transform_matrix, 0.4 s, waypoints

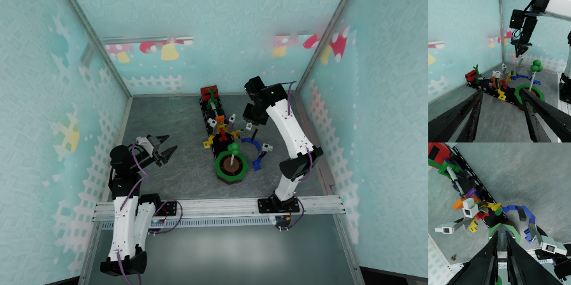R 330 -165 268, 25 7 -96, -39 -90 -17, 12. L 201 181 322, 63 -78 -8, -78 -62 -5, 59. Camera -148 6 953, 48 0 -88, -2 -100 -1
right matrix: 0.885 -0.391 0.253 0.330 -0.421 -0.904 0.073 -0.165 0.200 -0.171 -0.965 0.268; gripper: 0.012
left matrix: 0.009 -0.779 0.627 0.201 -0.093 -0.625 -0.775 0.181 0.996 -0.052 -0.078 0.322; gripper: 0.059

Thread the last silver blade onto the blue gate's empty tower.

right matrix: 0.870 -0.429 0.241 0.322 -0.432 -0.901 -0.043 -0.191 0.236 -0.067 -0.969 0.260; gripper: 0.000
left matrix: 0.133 -0.813 0.567 0.193 -0.023 -0.575 -0.818 0.181 0.991 0.096 -0.096 0.296; gripper: 0.060
